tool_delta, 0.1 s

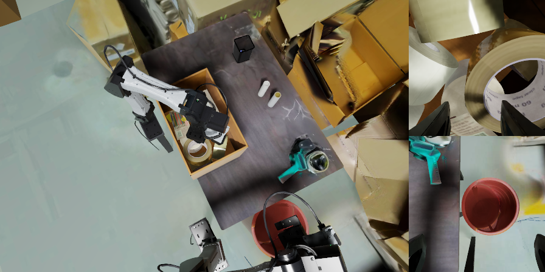R 283 745 -118, 42 88 20, 45 -1 -89, 98. L -13 891 225, 4 99 -16, -36 -13 -92, 47. Camera 1047, 0 97 24, 100 0 0

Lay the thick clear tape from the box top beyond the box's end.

L509500524500504501499
